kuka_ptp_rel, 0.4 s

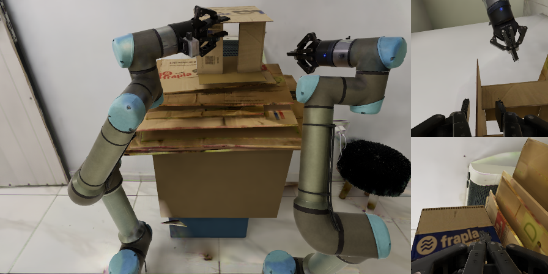R joints -96 -75 -47 -77 128 -101, 328 -307 947, 80 54 -26, -21 -14 -97, 1. L joints -7 -100 43 -131 -52 -78, 254 -64 1049, 52 -85 10, 15 -2 -99, 38. Camera -564 1 1213, 83 -1 -56, -1 -100 1

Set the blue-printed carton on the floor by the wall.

R: GRIP(0.0)
L: PTP_REL {A1 5.41, A2 1.31, A3 -0.89, A4 0.01, A5 -4.91, A6 -0.95}
L: GRIP(0.4)
